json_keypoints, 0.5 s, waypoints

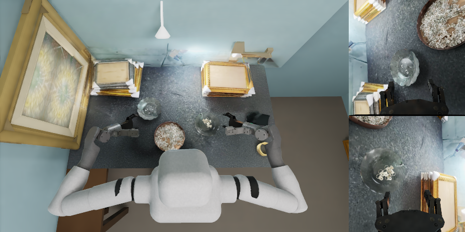R 363 -277 198, 47 57 -67, 80 4 60, 72. L 364 270 201, 46 -55 -70, -81 6 -58, 72. Camera 58 34 1259, 31 0 -95, -2 -100 -1
{"right": {"points": [306.5, -345.9, 279.0, 325.9, -279.4, 170.7, 400.0, -275.5, 225.7]}, "left": {"points": [309.5, 335.9, 284.6, 326.6, 272.5, 174.0, 401.9, 267.2, 227.4]}}

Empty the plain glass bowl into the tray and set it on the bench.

{"right": {"points": [303.3, -349.3, 284.4, 314.3, -292.7, 169.5, 387.4, -273.8, 222.9]}, "left": {"points": [305.2, 344.3, 286.9, 316.3, 288.3, 171.7, 388.5, 267.9, 225.7]}}
